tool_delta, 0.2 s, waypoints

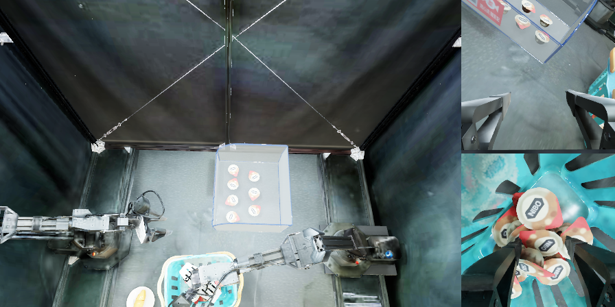R -95 1182 76, -18 98 -8, -77 -9 64, 48. L -220 1123 276, 84 53 13, 40 -44 -81, 62. Camera 1238, 1 89 46, 100 -1 0

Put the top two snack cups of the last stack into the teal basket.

R504502471500500500501 L500500500500500500500
